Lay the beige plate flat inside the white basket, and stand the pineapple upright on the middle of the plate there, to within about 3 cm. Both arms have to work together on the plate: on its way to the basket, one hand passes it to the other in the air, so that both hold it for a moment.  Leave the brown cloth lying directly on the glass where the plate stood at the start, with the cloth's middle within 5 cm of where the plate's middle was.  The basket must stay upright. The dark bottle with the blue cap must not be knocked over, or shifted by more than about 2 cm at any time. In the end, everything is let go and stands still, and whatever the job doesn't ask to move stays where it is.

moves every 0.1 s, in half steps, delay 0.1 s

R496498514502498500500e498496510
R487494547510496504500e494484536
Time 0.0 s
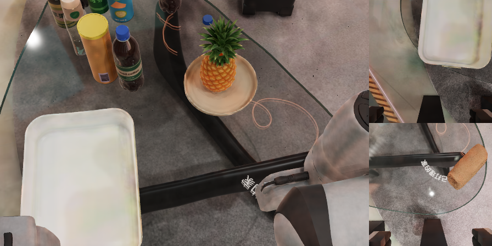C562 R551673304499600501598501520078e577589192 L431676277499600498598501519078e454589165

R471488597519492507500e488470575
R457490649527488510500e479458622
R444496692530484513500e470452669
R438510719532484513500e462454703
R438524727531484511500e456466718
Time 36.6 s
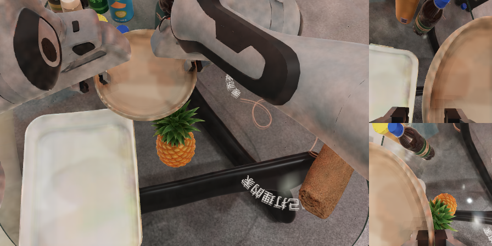C562 R503674367463593492591538518005e559593262 L460672358537593506591463520032e446593239

L503510507
L503510505
L502508502
L500504500
hold
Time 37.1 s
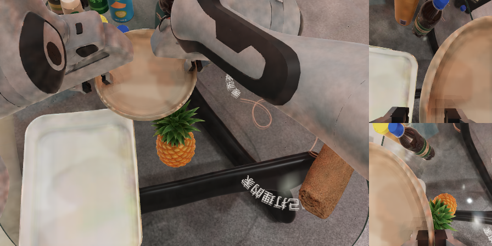C562 R503674367463593492591538519005e559593262 L461674359536593508591463519032e446593239

L496498499
L496498499
hold
hold
hold
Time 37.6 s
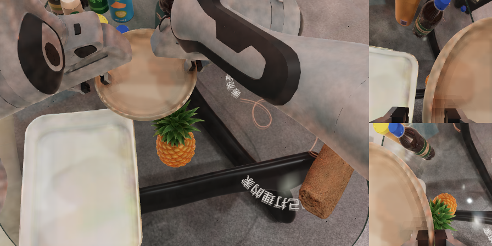C562 R503674367463593492591538519005e559593262 L460674359537593508591463519032e446593239

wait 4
L500498500498500500468
L500498500498500500468
L500498500498500500484
L500498500498500500492
L500498500498500500492
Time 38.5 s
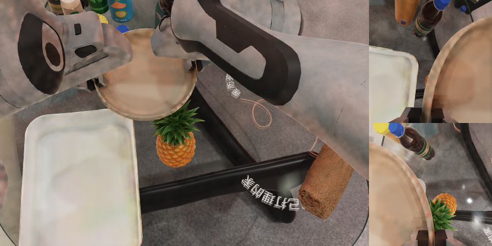C562 R503674367463593492591538519005e559593262 L460674359537593508591462520008e446593239

L500498500498500500492
hold
hold
hold
hold
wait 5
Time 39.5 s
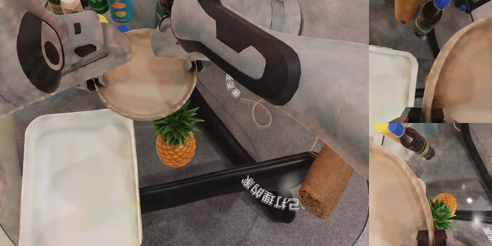C562 R504674367463593492591538519005e559593262 L460674359537593507591462520008e446593239

hold
R500502502500500500525
R500502502500500500525
R500502502500500500522
hold
hold
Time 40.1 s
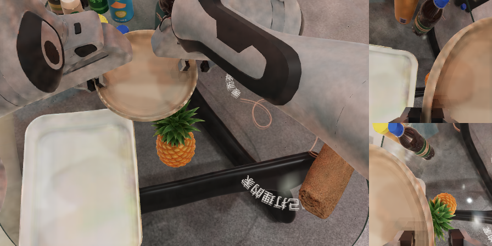C562 R504674367463593492591538518031e559593262 L461674358537593506591462520008e446593239

hold
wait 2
R510476504
R524450504
R549452496501506496540 L485506481502484502492
R571460483501512494540 L469510463502468502492
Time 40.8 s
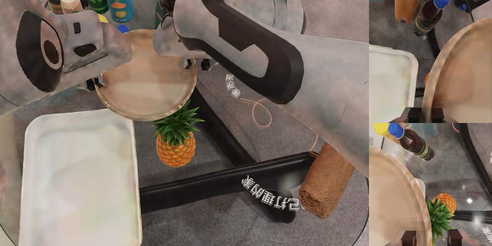C562 R506671368463593493591538518043e560592261 L460673359537593507590462521008e446593238

R586484469502518490534 L454514442502456502492
R592506456500520486513 L449514421502450502492
R593520448500522484500 L447508409502448500492
R591524447503524482500 L450504403502446500492
R591524447505524483500 L453506402502444500492
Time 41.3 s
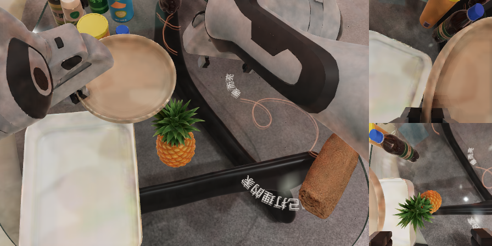C562 R521672364467594496594533507076e563588254 L450677352531594516581465546008e445590231

R593522448504526484500 L455510402502444498492
R593520448504526484500 L462518405502444498492
R593520448504526484500 L465524410502446500492
R593520448505524483500 L472532417502446500492
R591520449505524483500 L477536424502446500492
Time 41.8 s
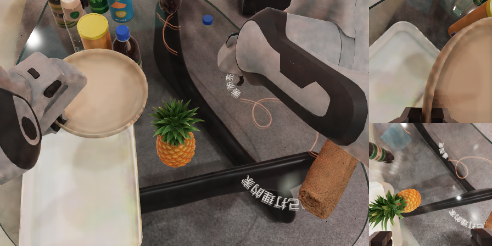C562 R538677357475597501597525493076e566585246 L442682340524594525561465571008e446586221

R591522449504524484500 L485544429502446500492
R589524451506524485500 L490548434502446502492
R588530453506526485500 L499554441502446502492
R584534452504526484500 L506560446501448504492
R580542456504526484500 L512564451501448504492
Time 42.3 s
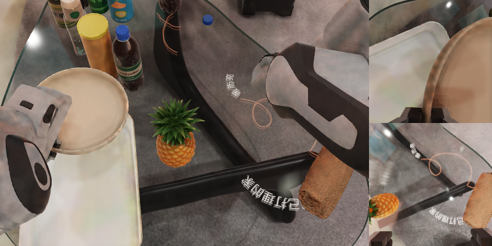C562 R554683350483598506596517479076e568584239 L440692332514594531533466588008e446585218

R575548459505526483500 L515570456501448504492
R569558462505524483500 L516574460501448504492
R564564465504524484500 L516578464502448502492
R560568467504524484500 L515580468502450502492
R559570471504524484500 L514582472502454502492
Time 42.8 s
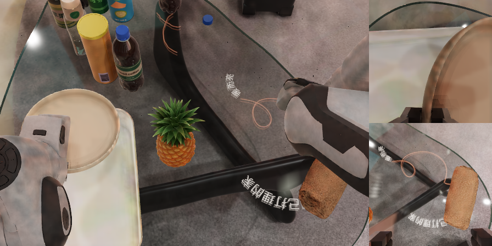C562 R566693345492599509594510467076e570584238 L442703327503594533505467594008e447586222

R559574475504524484500 L512586478504468501492
R558578479504524486500 L509590483504482499492
R555582482504524486500 L508594487504492499492
R555586484504524486500 L505598491
R546590493504518488500 L507598493
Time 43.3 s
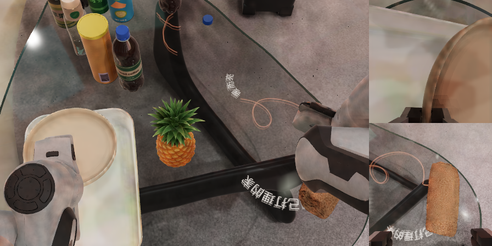C562 R577708339503599511588503452076e571585243 L443721324496594533489467594008e447591235

R535594499503512492500 L507596497
R522572503501508496500 L506570501
R513568510 L506562503
R510560514 L503552505
R507556519 L504548503
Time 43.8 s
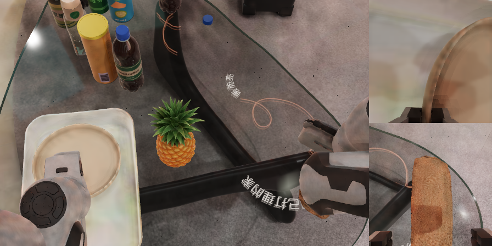C562 R581721337506599511585501447076e572588253 L443735323496595532489468594008e449599247

R509548520 L504538503
R507532519 L504536501
R507520519 L504530501
R505510519 L506526501
R505504519 L506518501
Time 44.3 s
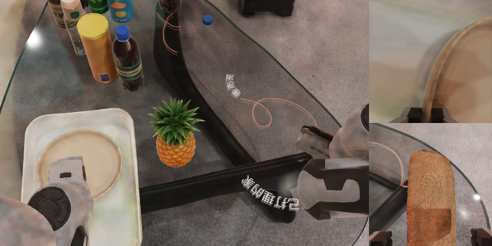C562 R582726337506599511585501447076e573590258 L443742323496595532489468594008e450604253

R505504517 L506514499
R506504515 L504514499
R504506513 L504516499
R503506509 L504518499
R499504506 L504514499
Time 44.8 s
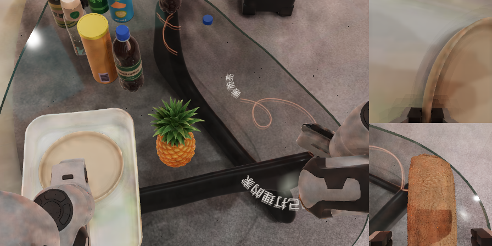C562 R583727339507599512585500447076e573591259 L443745323496595532490468594008e450606255

L505510497
L505504497
L505502497
L505500497
L505500497
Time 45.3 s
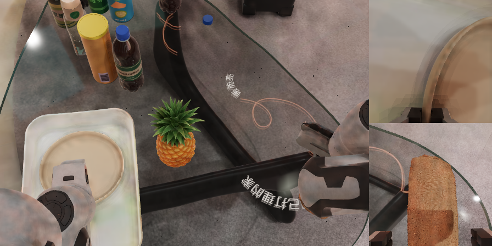C562 R583727340507599512585500447076e573591260 L443746324496594532490467594008e450607256

L503500494
L503498494
L501498494
L499496494
L499496494
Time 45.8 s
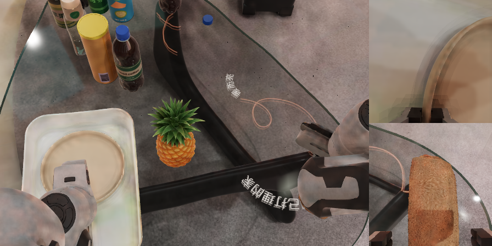C562 R582727340507599512585500447076e573591260 L444746324496594534489466593008e451608257

L499496496
L498496498
L500496500
L500496500
R505522505 L500496500500502500515
R513546510 L500496500500502500515
R514562512 L500468498500502500514
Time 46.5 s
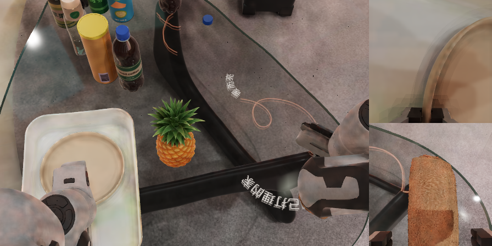C562 R583728340507599512585501447076e573592262 L443746323496594534489465593023e451607256

R514572514 L501442494
R512570516 L499420492
R508564515 L498408488
R506556515 L498402488494502501500
R504552513 L498402486492502501500
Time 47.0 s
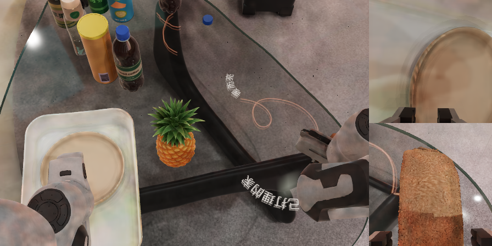C562 R584737340507599512584501446076e573596269 L444734325497593537489463592020e450600248

R504550513 L508406489491508503540
R502550510 L515410494491514505540
R502550510 L532418503488524510540
R502550510 L545426509486532514522
R502540510 L554434517485538516511
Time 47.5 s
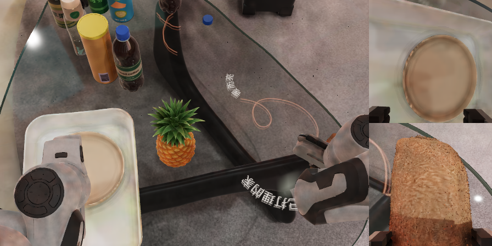C562 R584743341507599512585501447076e574600274 L446718326497593535495465593071e449591235

R502532510 L555436525487542518500
R503526509 L552438530487542518500
R503524507 L552440532487542520500
R503524507 L551440534487542520500
R503524507 L551440534487544520500
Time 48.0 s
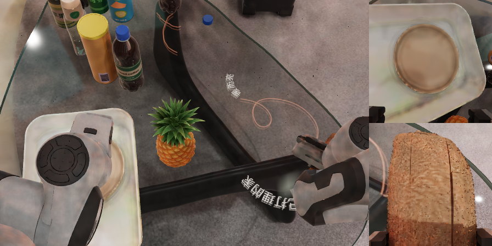C562 R584745341507599512585501447077e573602276 L459704331497595531523470593076e451587226

R503522507 L551442536486544522500
R503518505 L553444539486544522500
R502514500 L556450541486542522500
R502506498 L558456543488542522500
L562466546488542522500
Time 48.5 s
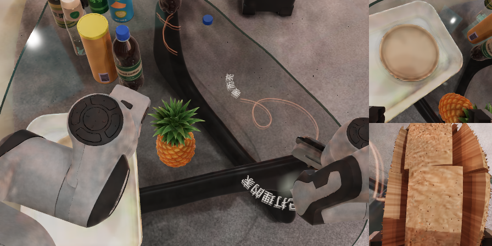C562 R585748342507599511585500447077e574604279 L469694336495596528546477586076e452587224

R496488501 L565476551488542522500
R496488501 L568488557486542522500
R496488501 L569500561486542522500
R496488501 L567508563486538522500
R496488499 L558512560489534521500
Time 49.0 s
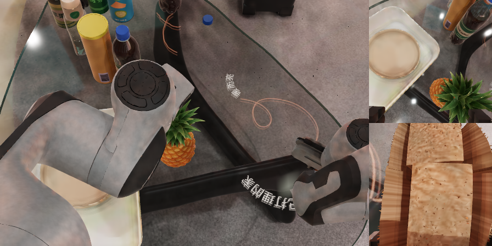C562 R585749342507599511585500447077e574605279 L483686343493596526568486572076e455588227

R496488499 L548512556489528519500
R496492497 L527514545492520515500
R499494496 L520512540494516515500
R499498494 L515512535494514513500
R499498492 L515510531494514513500
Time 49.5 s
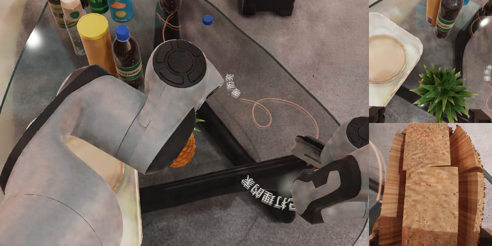C562 R585747343507599513585501447077e573604279 L492686349491597524579492561076e459591233

R499498492 L516510529494514513500
R499498492 L514510526494512513500
R501500492 L512512526494510511500
R501500494 L512512526494510511500
L510512526494510511500
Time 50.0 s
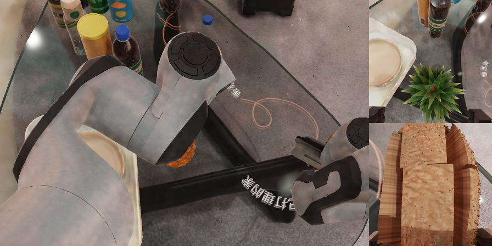C562 R584747342507599512585501447077e573604279 L496685351490597524582495556076e460593236

L505514523494508511500
L501514520495506509500
L497514518495504509500
L496514516495502509500
L494514515495502507500
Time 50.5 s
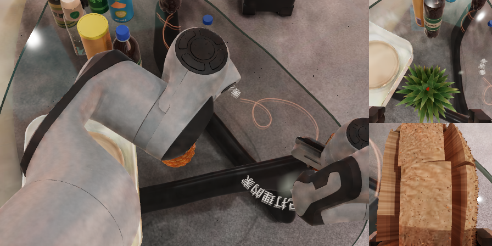C562 R584747342507599512585500447077e573604278 L497685352489597523584496554076e461594237

L494512513497502508500
L496512514497502506500
L496510510
L497506508
L497500504
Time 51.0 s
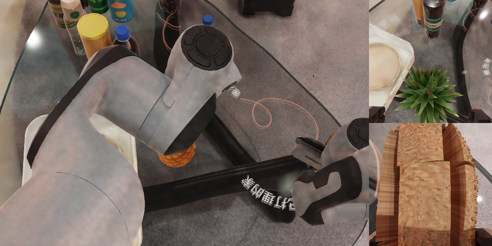C562 R585747342507599512585500447077e573604278 L497687354486597521585500553076e461595239

L496496501
L498496498
L499496496
L501498496
L501498496
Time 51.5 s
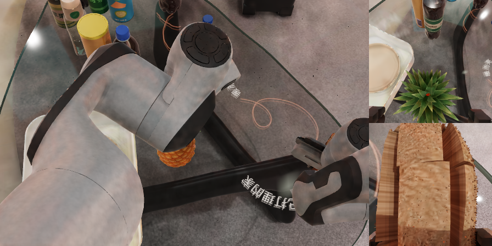C562 R585747342507599512585500447077e574604278 L497687354486597521585500553076e461596241

L499498496
L499498496
L499498496
L499498496
L496522499
L493546505
L491564509
L492574513
L495572517
L498554516
L500542516
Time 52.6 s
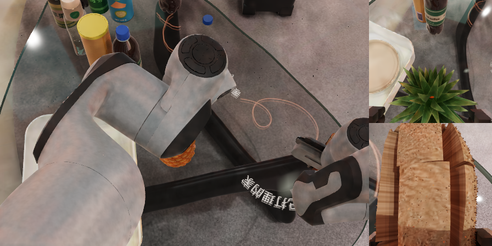C562 R585747342507599512585500447077e574604278 L495697354486597519585502552076e462598243

L500534516506498499500
L500530516506498499500
L500530516506496499500
L500532516505496497500
L500532516505496497500
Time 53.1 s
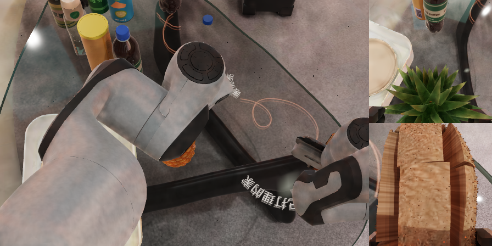C562 R585747342507599512585500447077e574604278 L495701355485597519586502552076e462600246

L501532516505496497500
L501528516507496497500
L502522514507496497500
L502516514506496499500
L502512512506496499500
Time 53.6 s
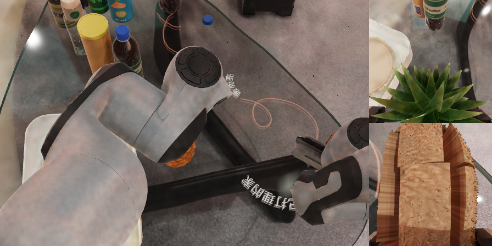C562 R585747342507599512585500447077e574604278 L494704355486597519585502552076e462601247

L502510512506496499500
L502510512504496499500
L502510510
L503508507
L505504505
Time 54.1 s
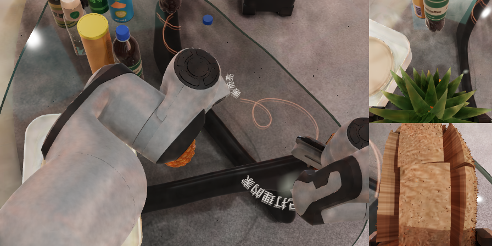C562 R585747342507599512585500447077e574604278 L494705356486597521585501553076e463601248

L505500505
L504498503
L502496502
hold
hold
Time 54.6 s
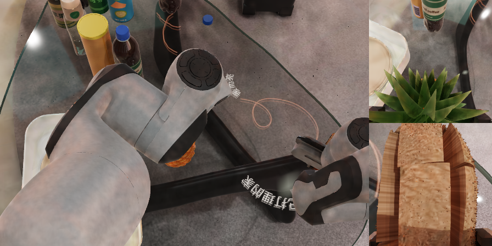C562 R585747342507599512585500447077e574604278 L495705357486597522585500553076e463602248

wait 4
R500500500500500500495 L498500498500500500495
R500500500500500500495 L498500498500500500495
R500500500500500500495 L498500498500500500491
R500500500502500500495 L498500498500500500491
R500500502502500500495 L498500498500500500491
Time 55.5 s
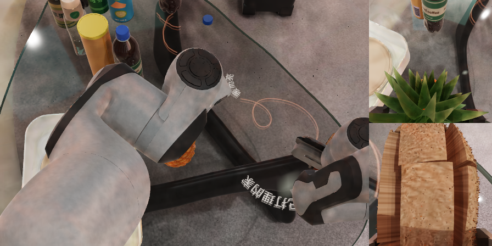C562 R585747342507599512585500447068e574604278 L495705357486597522584500553062e463602248

R500500502502500500495 L498500498500500500491
R500500502502500500495 L498500498500500500491
R500500502502500500495 L498500498500500500491
R500500502502500500495 L498500498500500500491
R500500502502500500495 L498500498500500500495
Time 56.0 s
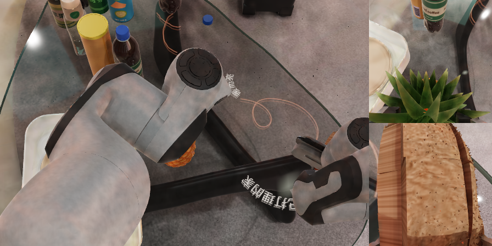C562 R585747342507599512585500447056e574604278 L495705357486597522584500553046e463602248

R500500502502500500495 L498500498500500500491
R500500502502500500495 L498500498500500500495
R500500500500500500495 L498500498500500500495
R500500500500500500495 L498500498500500500495
R500502500500500500508 L498500498500500500506
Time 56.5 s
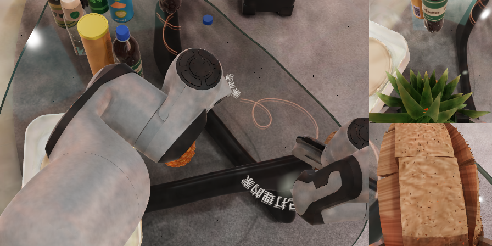C562 R585747342507599512585501447052e574603278 L495705357486597522585500553046e463602248

R500502500
R496472501 L496472497
R493444505 L492446497
R488418510 L488418496
R484398512 L486396496
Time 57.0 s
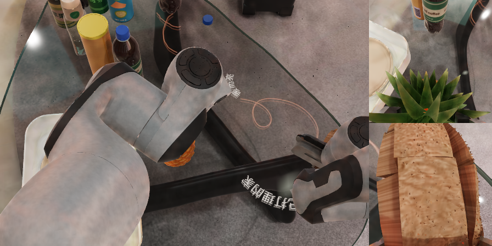C562 R584744344507599514585502447052e573602276 L494702357485596522584501554046e463600246

R469402519498490500500 L483386493
R455416529498480500500 L481386491
R443446540498470498500 L472398487497504495500
R437470551496466497500 L460410486497504495500
R437490557496464497500 L444432481495504495500
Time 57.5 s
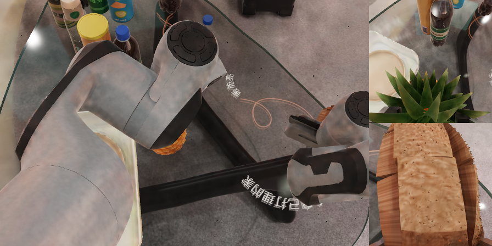C562 R577731350505599516590503456052e572596269 L489686357483596523584501555046e460595240

R438500563496464497500 L431450477495504493500
R437508569496462497500 L423470472495504493500
R438514571496462497500 L418482469497504493500
R438514573496462497500 L418488469497504493500
R440514576496462497500 L419490471499504494500
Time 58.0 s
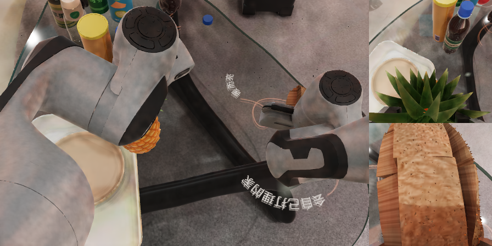C562 R563729362501598519598503481052e570599273 L473680354483596521584503555046e455591234

R440514576497462495500 L421488474501504492500
R440514576499462496500 L421488474503504492500
R439514578499462496500 L421490474503504492500
R439514578499462496500 L421492474503506492500
R439512578497460495500 L427504476503506492500
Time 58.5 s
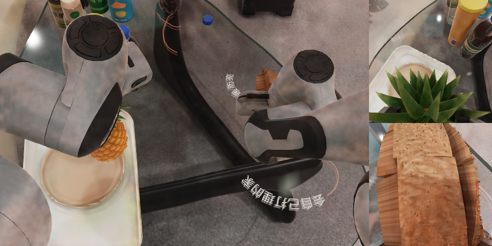C562 R550730375496598520600504504052e569605280 L456680350482596520583504555046e451589230

R441512580499460494500 L430516479503506492500
R441512580499460494500 L444538483503504492500
R441514580499460494500 L455554487503504492500
R441514580499460494500 L469568491503504492500
R441514582499460494500 L478578497503504492500
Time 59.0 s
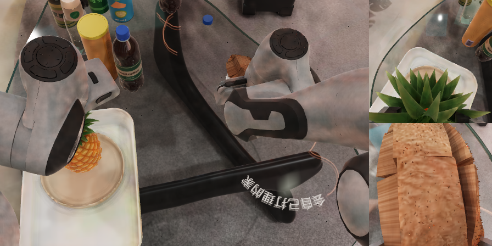C562 R539730386491598520597503526052e568612287 L444687346483596520584503555046e448588229

R441516582501460494500 L485576504503504494500
R440518584501460494500 L489572508503504494500
R448534575499466494500 L492560513503504494500
R458546564499472492500 L496548516505504497500
R473544546499482492500 L498528516505504497500
